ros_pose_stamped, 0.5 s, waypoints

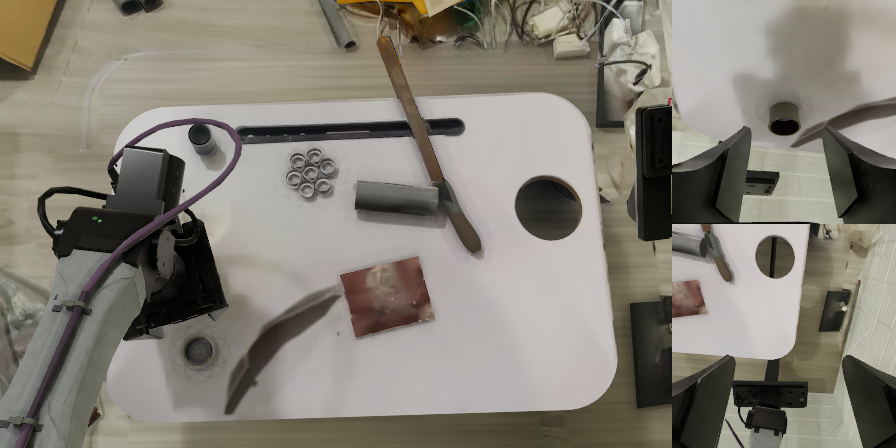R 278 -292 301, 47 1 -88, 2 -100 0, 87. L 258 179 56, 3 -1 -100, 20 -98 1, 60. Camera 119 23 930, 25 -3 -97, -10 -99 0
right_pose: {position: {x: 0.2779, y: -0.2917, z: 0.3010}, orientation: {x: -0.970, y: -0.010, z: -0.241, w: 0.005}}
right_gripper: {position: 0.0870}
left_pose: {position: {x: 0.2583, y: 0.1786, z: 0.0564}, orientation: {x: 0.995, y: 0.103, z: 0.015, w: 0.006}}
left_gripper: {position: 0.0597}

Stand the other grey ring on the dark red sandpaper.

right_pose: {position: {x: 0.2778, y: -0.2917, z: 0.3011}, orientation: {x: -0.970, y: -0.010, z: -0.241, w: 0.005}}
left_pose: {position: {x: 0.4142, y: 0.2310, z: 0.0607}, orientation: {x: 0.922, y: 0.388, z: -0.004, w: 0.000}}
left_gripper: {position: 0.0598}
